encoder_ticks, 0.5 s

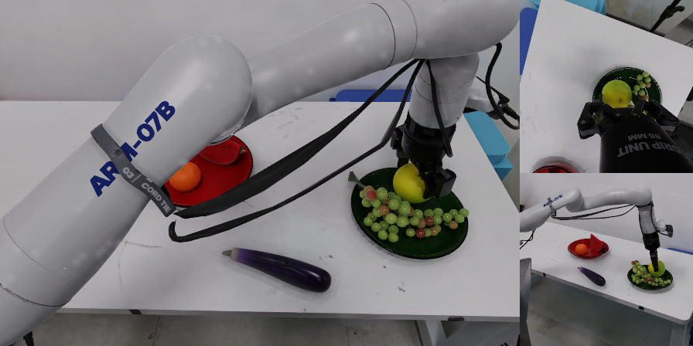R joints 31 109 155 -25 -54 -84 0, 678 -253 71, 21 -12 -97, -66 -75 -5, 76. Camera 134 -190 611, 58 31 -75, 46 -89 -2
2395,3285,3807,1760,1433,1093,2048,76

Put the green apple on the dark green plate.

2377,3285,3834,1762,1396,1090,2058,70
